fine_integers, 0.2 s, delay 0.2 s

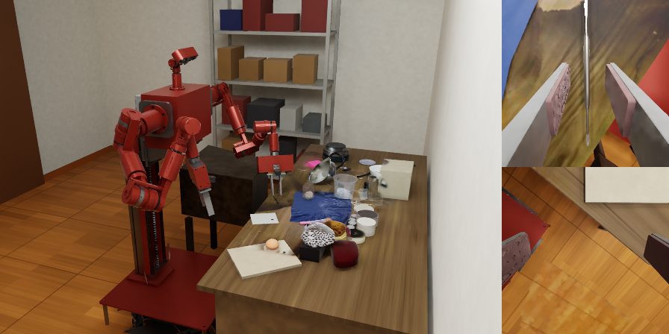R 323 -410 183, 23 4 -97, 60 -79 11, 94. L 419 106 42, 17 -30 -94, -84 -54 2, 28. Camera 946 -1677 843, -32 88 -34, 94 34 0
32319,-41035,18297,29177,10080,3600,9400,41903,10636,4220,25711,-13984,4317,2829

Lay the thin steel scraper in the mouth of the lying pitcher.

32321,-41051,18301,29177,10074,3600,9336,42042,10567,2170,25779,-13970,4342,2774
